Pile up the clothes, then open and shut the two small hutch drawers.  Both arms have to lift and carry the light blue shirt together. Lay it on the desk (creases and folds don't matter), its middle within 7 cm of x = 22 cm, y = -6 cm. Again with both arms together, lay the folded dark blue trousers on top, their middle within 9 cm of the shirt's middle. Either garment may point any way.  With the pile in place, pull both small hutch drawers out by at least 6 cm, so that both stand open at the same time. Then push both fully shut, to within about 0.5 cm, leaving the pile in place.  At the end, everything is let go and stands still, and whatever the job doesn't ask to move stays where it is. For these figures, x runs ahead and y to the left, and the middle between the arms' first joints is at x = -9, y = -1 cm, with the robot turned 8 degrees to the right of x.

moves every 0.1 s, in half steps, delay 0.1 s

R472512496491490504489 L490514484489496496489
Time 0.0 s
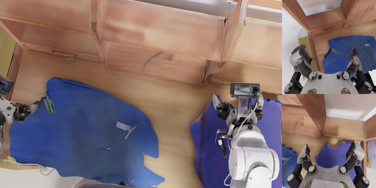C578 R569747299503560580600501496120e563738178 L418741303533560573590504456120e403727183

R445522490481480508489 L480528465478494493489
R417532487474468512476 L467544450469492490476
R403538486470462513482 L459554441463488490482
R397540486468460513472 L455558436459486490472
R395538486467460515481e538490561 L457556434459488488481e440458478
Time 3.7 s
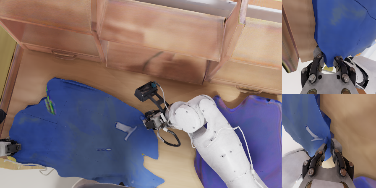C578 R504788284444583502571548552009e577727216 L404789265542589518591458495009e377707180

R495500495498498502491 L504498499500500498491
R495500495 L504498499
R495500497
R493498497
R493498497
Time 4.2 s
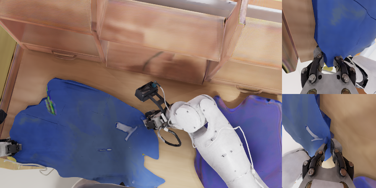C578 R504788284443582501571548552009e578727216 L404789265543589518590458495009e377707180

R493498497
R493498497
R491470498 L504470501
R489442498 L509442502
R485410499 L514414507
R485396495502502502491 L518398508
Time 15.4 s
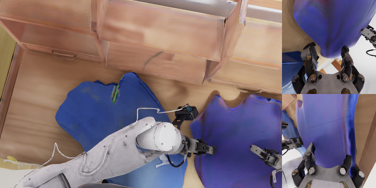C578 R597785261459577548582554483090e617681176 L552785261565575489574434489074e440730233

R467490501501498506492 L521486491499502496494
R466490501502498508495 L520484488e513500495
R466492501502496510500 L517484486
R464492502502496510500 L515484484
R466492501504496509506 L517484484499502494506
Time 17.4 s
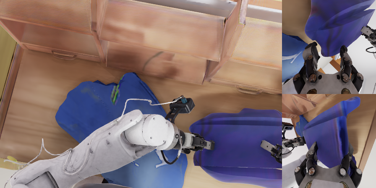C578 R595759263453574549577561482072e617653183 L546760264569571489571430491066e433730236

R452422516503494514489 L481410506501504485484
R459452509503496512490 L493444497502504489489
R468476505504496507490 L504470491501504494490
R473492500502496508490 L511484485499504494491
R473492500502496508490 L511484485499504494491
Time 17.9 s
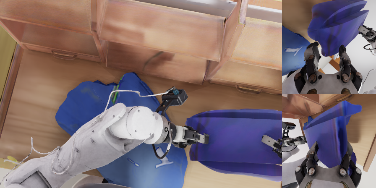C578 R591748266449571549574565483069e614645183 L542748267573568490567426490060e430730237

R473492500502496508490 L511484485499506496490
R474490502501496506490 L512484487501506496490
R476490501503496505490 L512484487501504496490
R475492499503496505490 L511484485501504494490
R475492499501496506490 L511486483499506494490
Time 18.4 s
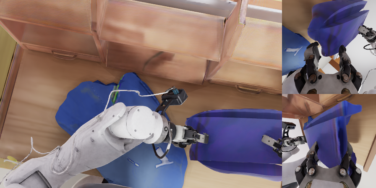C578 R591748266449571549574565483069e614645183 L541748267573568490567426491059e430730237

R475494499502496508490 L511486485499506496490
R475492499502496508490 L513484485499506496490
R476492501501496506490 L513484485501504496490
R476492501501496506490 L513486485501504496490
R476492501501496506490 L513486485499504494490
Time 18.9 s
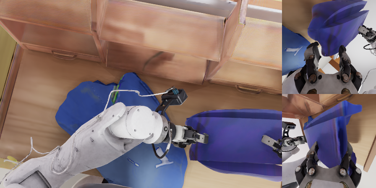C578 R591748266449571548574565483069e614645183 L541748267573568490567426491059e430730237

R475492499501496506490 L513486483499506494490
R475492499503496505490 L513484485499506496490
R476492501503498505490 L513484485499506496490
R475492499501496506490 L513484483499506496490
R475492499501496506490 L513486483499504494490
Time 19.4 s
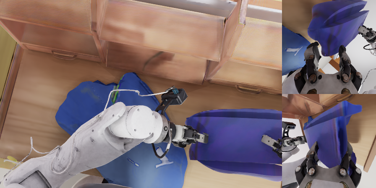C578 R591748266449571549574565483069e614645183 L541748267573568490567427491059e430730237

R475492499501496506490 L513484483501504494490
R476492501501496506490 L513484483501506494490
R476492501501496506490 L513484485499506496490
R476492501501496506490 L513484485499506496490
R475492499504496507490 L513484483499506496490
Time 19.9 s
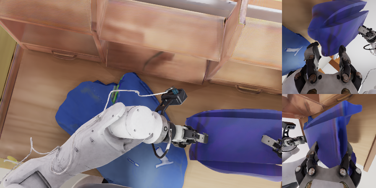C578 R591748266449571548574565483069e614645183 L541748267573568490567426491059e429730237

R475492499502496508490 L513486483501506496490
R448492507499496506490 L484484491497504495490
R420490517495496507490 L454482498494504493490
R424488517498496509490 L458482497494504493490
R423488515498496509490 L460482496494504493490
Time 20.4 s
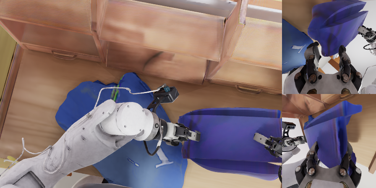C578 R585748268449572546574565481068e615647184 L535748269573567489567426493058e424730236

R412488517495496507490 L449482499492504493490
R406486520496494509490 L445482500492504493490
R408486520496494509490 L445480500492504493490
R406486518496494509490 L442482498490504494490
R408484518496494509490 L445482500492504493490
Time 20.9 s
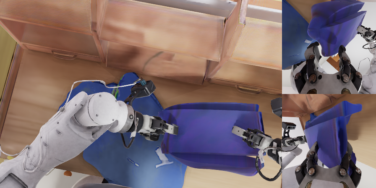C578 R569748272448574541574564478068e617654186 L519747273574566486566425498057e413730235

R407484516496496509490e504522536 L445482500492504493490
R405486514494496510490e497490560 L442482498490504494490
R408488512494494510490 L444482496490504494490
R408488512493488508490 L445484491490500494490e439478493
R408490510491486506490 L444484488490496494490e433476486
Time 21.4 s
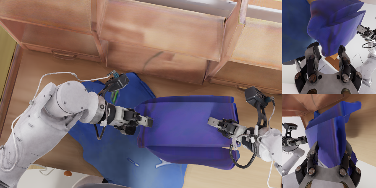C578 R552747277445575537572565475066e616656197 L502746277575564484565424505056e402727232

R410490511491486506490 L446486485490496494504
R412490511491482504490 L447488481490494494500
R410490511491480504490 L446488479489490494500
R415492512491480504490 L448488478489490494500e448476458
R414492510489480504490 L446488479488490492500e446472458
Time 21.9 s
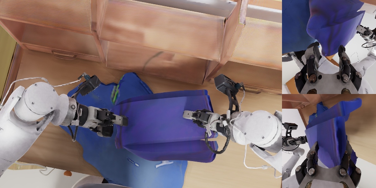C578 R535747282442578524575563477066e609649217 L485745276577562486563425518056e388723224

R412492511489480504490 L444488479490490494500
R415492512490482502490 L447490483490488494500
R432502488493486504490 L464500465493492495500
R445512465495488503490e486516521 L476510446495494495500e470476437
R466522440495492505490 L495518429497500495500e476478436
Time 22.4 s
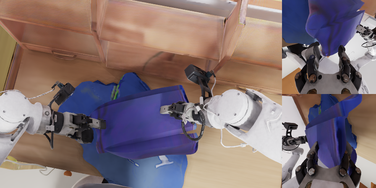C578 R520748284440580511577560482066e599649232 L471746272580560491559425531055e379717212

R478524429499494504490 L508522423
R485518442 L516512439
R487516441 L516512439
R490520435 L516514433
R490516443497498505490 L516510441499502494500
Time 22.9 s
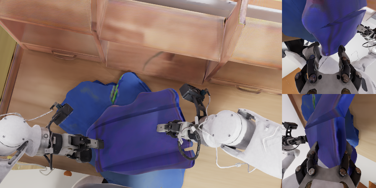C578 R519754271440580509578560483066e602652230 L470753258580560491559426531055e375713200

R484516475497498505490 L513510475
R479522498 L508516500
R473526526 L504520528
R468524550 L501518551
R470512543 L503508542
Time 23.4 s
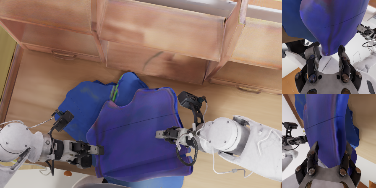C578 R518761271440580508578560483066e601656232 L469760258580560491559426532055e376713198

R473514537503498505490 L504508538503502495500
R471516537506498507490 L506510538505504497500
R473510528506498507490 L508506529505504497500
R477506509518498508490 L514504509518502498500
R479508496531498512490 L518508496533502501500
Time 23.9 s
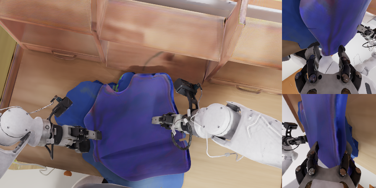C578 R516767281440579513577562486066e596661239 L467765268579562494561426528055e378716204

R480514482532498514490 L517512484533504503500
R479514480528496514490e500514502 L519510482529504500500
R480510482517496511490e490504510 L521504483520504498500
R480508482510496506490 L521502483509504496500
R479504486508496507490 L522500487507504496500
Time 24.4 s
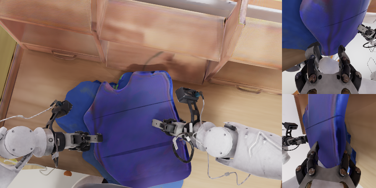C578 R516771281436570531574567502065e597664238 L467771268575566509565425510055e377714198

R478504484504496507490 L522498487507504494500
R479504486504496507504e481498518 L520498489507504494500
R479502488506496507500e478494521 L520496489507504494500
R481502488506494507490 L520496489505502495500e512508487
R481498488503494505490 L520496489505502493500e512508487
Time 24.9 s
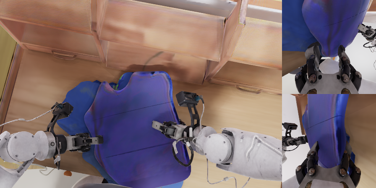C578 R516775281435567536573568505064e595665240 L467774268573567513567426505054e377714196

R479496488501496506504 L521490491503504493500
R479492488499496506500e488496511 L519488492501504494500
R479492488499496506490e488494511 L519486494501504494500
R477490491499496504490 L519486494501502494500
R477490491499496504504 L519486494501502494500
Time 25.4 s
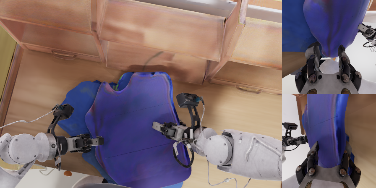C578 R516776280435566536573568506064e594665241 L467775267573567513567426504054e378715195

R477490491499496504500 L519486494501502494500
R479490490499496506500 L519486492501504494500
R479490490499496506500 L519486492501504494500
R479490488499496506500 L519486492501504494500
R479490488499496506500 L519486492501504494500
R479490490499496506500 L519486492501504494500
R477490491499496504500 L519486492501502494500
R490492492499496504526 L508488490501502494521
R501496496499496506526 L497492486501504494521
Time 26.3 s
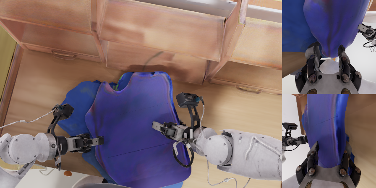C578 R516775280434566536573568507068e594665241 L467775267574566514566425503057e377714195

R521492504499496504518 L476492485499502496514
R543492511e507478492 L456494487
R546464515e515458483 L456466487
R544442513 L459442488
R534428513 L465434491
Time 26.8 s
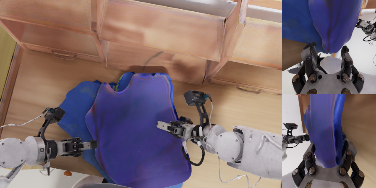C578 R522771281432565533571570508089e596660239 L461769264576564513564423503074e374709191

R527430511 L470436492
R516458507 L484462493
R507484505 L493488497
hold
hold
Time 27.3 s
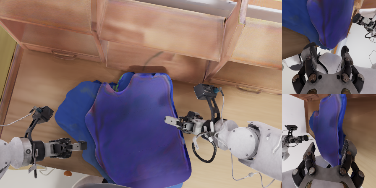C578 R526760283432565534571570508089e600652232 L456759263576564513564423503074e370703188

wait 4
R519504502498514502500 L494504518500490500500
R536508506499526504500 L487508536498480500500
R555512509495538507489 L479510556498468498492
R563512509494546510489 L476508567500462498492
R571514507494550510485 L472510571500458500488
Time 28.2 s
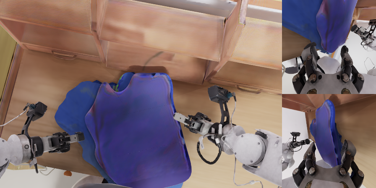C578 R534761285438563547568573492083e604654227 L453761270573564524563424514070e373705186

R571516507494550510491 L475510573500458500492
R571516507494550510487e535534443 L475510573500458498490
R571516507494550510491e533534444 L475510573500458498493
R570512509496552511486 L475510573498458498490
R570512511496552511491 L477510573500460498493
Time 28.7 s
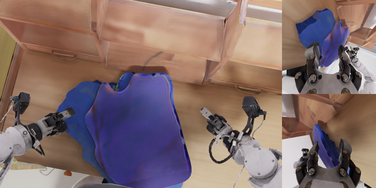C578 R553765287459562567551577461062e612661215 L446764288558565548553424538054e382714184

R570514509496550511487 L477510573500460498490
R570512509496550511491 L475510573500458498493e568552514
R570512509496550509487 L475508575500458498489e574552521
R568512512496550509491 L477508575499458496493
R568512512496548511487 L477508575500458498490
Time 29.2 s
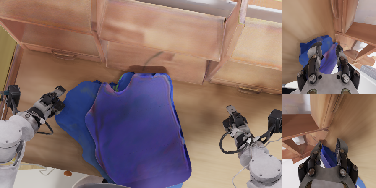C578 R571768289488563577520578440043e615666209 L438768306537566565536425556040e397725188

R572512511496550511491 L479508572500460498493
R565518519495544507490 L485514573500466498491
R555524527497536507494 L489522574500470498495
R538536545499522504495 L501534571502480498500
R528548553498512500500e468512579 L509544570502490498500
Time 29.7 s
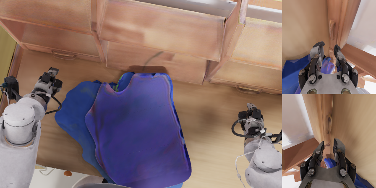C578 R586773294512566575490575435028e614670211 L432773324516567573516426565028e413734199

R513546552e462510580 L511544559
R508540547 L511538551
R506524525 L508520529
R502508510 L506506511
L505498503
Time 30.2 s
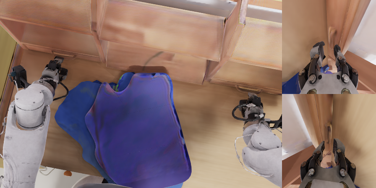C578 R589782304515566574488575435026e608673224 L434781335514567573514426565028e417735209

L503498503
L503498503
L503498503
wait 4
R500506508 L502506508
R502514518 L501514516
R502518520 L502518520
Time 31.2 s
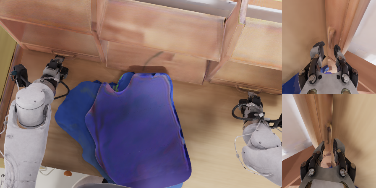C578 R589783305515566574488575435026e607674225 L434782336514566573514425565028e417735210

R504518518e475498536 L504516520
R503514514e474492538 L503512516
R504508511 L503510512
R506506507 L502508508
R505508503 L501506506
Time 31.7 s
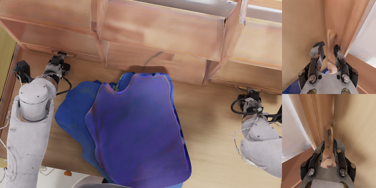C578 R590786309514566574488575435026e603674231 L435785340514566573514425565028e418735214

R502506502500500500473e485494517 L501502504500500500472
R500502502500500500473e487492517 L500500502500500500472
R500498500500498498485 L500500500500500500484
R502498502500500500490 L499504496498500500489
R502498502500500500490 L499504496498500500489
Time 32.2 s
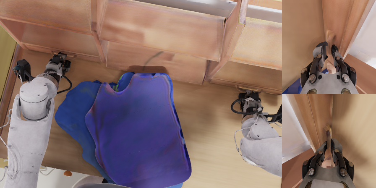C578 R590787309514566574487575435011e601674233 L435785341514566574514425565011e418735215

R502498502500500500490 L500504498498500500489
L500504498
hold
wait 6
R498498492 L498504490
R497498484 L496504480
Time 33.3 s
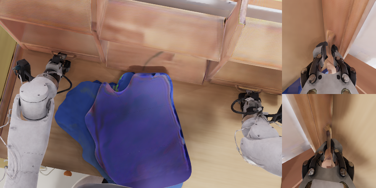C578 R590787309514566573487575435011e601673233 L435785341514566574514425565011e418735215

R495498468 L492504465
R493498459e499486504 L490504453
R492498453e497484505 L490504445
R491498451 L490504443
R492498455 L489504449
